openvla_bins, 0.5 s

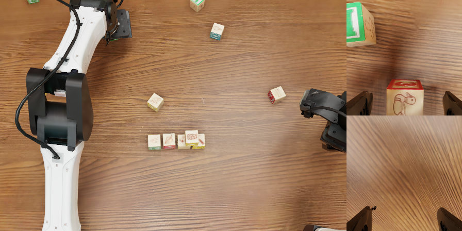R 340 38 788, 0 35 94, 46 -83 31, 62. L -166 -228 994, -6 -6 100, 99 -14 5, 61. Camera 890, 0 -33 -94

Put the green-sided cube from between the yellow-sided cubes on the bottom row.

128 128 128 128 128 128 161 127 128 131 128 128 128 161
